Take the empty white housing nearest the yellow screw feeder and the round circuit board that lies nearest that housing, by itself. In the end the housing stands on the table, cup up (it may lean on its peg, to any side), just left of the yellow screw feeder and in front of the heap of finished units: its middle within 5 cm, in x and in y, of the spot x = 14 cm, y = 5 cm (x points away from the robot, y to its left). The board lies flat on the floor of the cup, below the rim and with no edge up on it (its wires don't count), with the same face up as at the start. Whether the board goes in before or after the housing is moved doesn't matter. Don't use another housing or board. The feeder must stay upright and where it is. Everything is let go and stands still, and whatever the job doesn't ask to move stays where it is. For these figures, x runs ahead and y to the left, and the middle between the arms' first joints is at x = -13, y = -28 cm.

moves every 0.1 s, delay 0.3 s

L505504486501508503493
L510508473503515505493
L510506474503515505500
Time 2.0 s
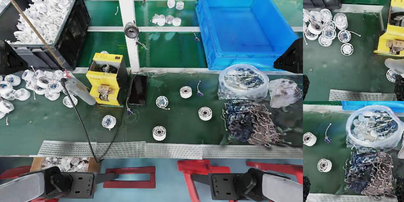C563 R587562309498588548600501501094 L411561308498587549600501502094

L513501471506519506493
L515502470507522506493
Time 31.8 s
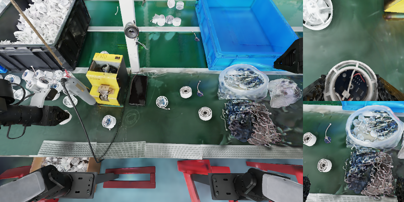C563 R587562309498588548600501501094 L411624299528591532596475485051

L505507507504500497500
L504504506504500497500
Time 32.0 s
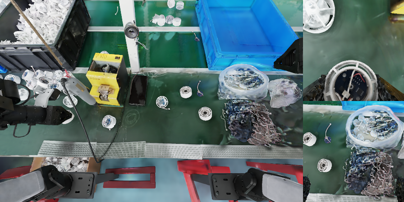C563 R587562309498588548600501501094 L411627301528590533596475486051

L504502506503500497500
L505502504503500497500
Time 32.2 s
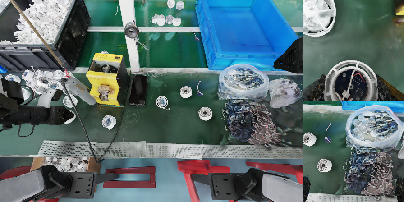C563 R587562309498588548600501501094 L411630302528590533596475486051

L506502503503500497500
L506503501502500497500
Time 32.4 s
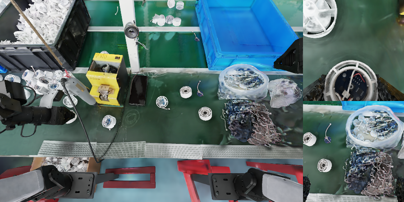C563 R587562309498588548600501501094 L411632303528590533596476486051

L506500501502500497500
L506499501502500497500
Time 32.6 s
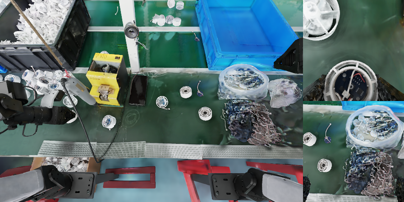C563 R587562309498588548600501501094 L411633303528590534596476486051

L506499501502500497500
L506499501502500497500
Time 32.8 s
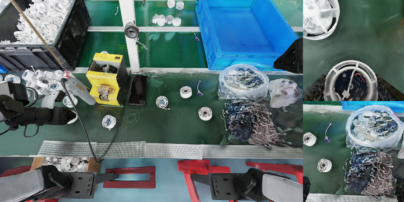C563 R587562309498588548600501501094 L411634303528590534596476486051

L506499501502500497500
L506499501502500497500
L506499501502500497500
L506499501502500497500
L506499501502500497500
L506499501502500497500
L506499501502500497500
L506499501502500497500
L506499501502500497500
L506499501502500497500
L506499501502500497521
L506499501502500497521
L506498501502501497513
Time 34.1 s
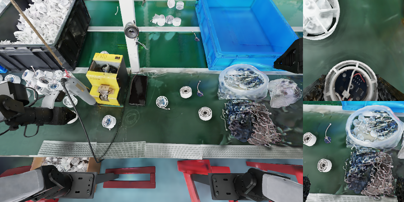C563 R587562309498588548600501501094 L411634303528590534596476486051

L505495501502501498500
L503495500
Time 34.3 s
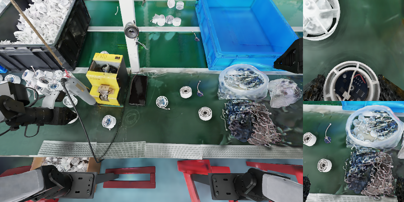C563 R587562309498588548600501501094 L411635303528590535596476486064

L502496499
L497482494
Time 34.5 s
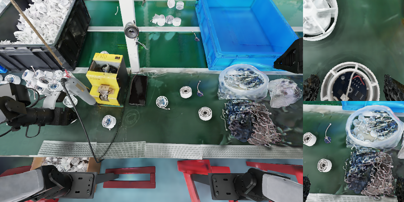C563 R587562309498588548600501501094 L412635303529589535596475486071

L493468489
L491453484
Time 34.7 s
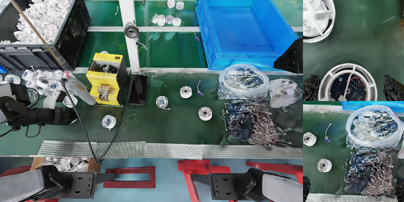C563 R587562309498588548600501501094 L412635304530589535595474485071

L489444482
L494441475
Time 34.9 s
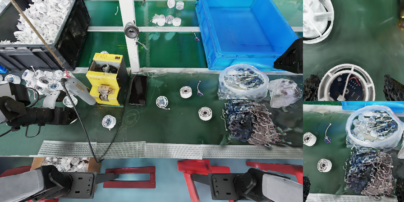C563 R587562309498588548600501501094 L412633303530588536595474485071

L500441467496502498500
L504459471495503498500
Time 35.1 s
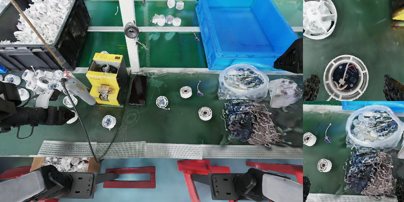C563 R587562309498588548600501501094 L410626302529588539596475486071

L506477478495503498500
L507493485495503497500
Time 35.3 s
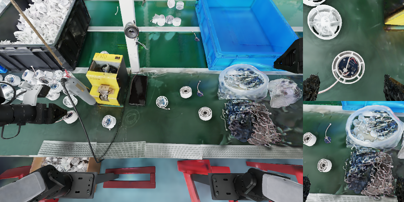C563 R587562309498588548600501501094 L408617300527587541596477486071

L503496490496502498500
L501495494
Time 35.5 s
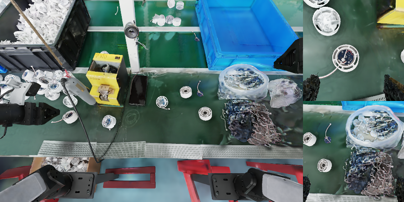C563 R587562309498588548600501501094 L408610297528587540596476486071

L499495495
L498495498
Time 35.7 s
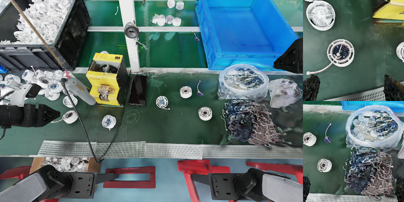C563 R587562309498588548600501501094 L410610295529588538596474485071

L498496499
L499498500
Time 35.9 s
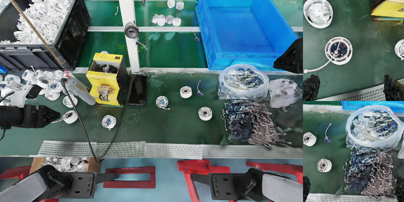C563 R587562309498588548600501501094 L410610294530588536595473485071

hold
hold
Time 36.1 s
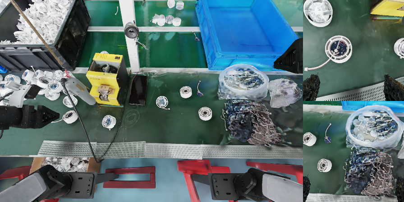C563 R587562309498588548600501501094 L410609294530588536595474485071

hold
hold
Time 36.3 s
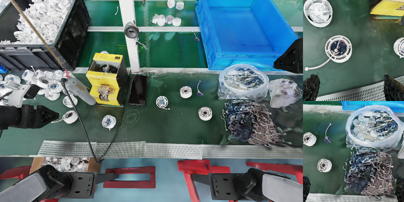C563 R587562309498588548600501501094 L410609294530588536595474484071

hold
hold
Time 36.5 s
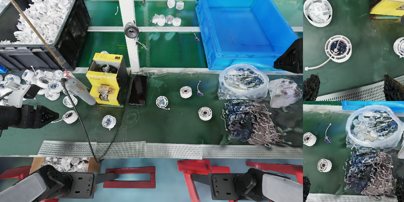C563 R587562309498588548600501501094 L410609294531588536595474484071

hold
hold
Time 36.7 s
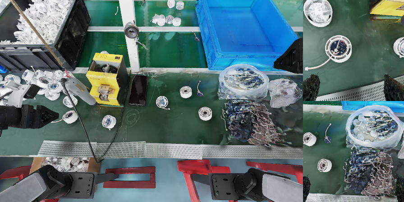C563 R587562309498588548600501501094 L410609294530588536595474484071

hold
hold
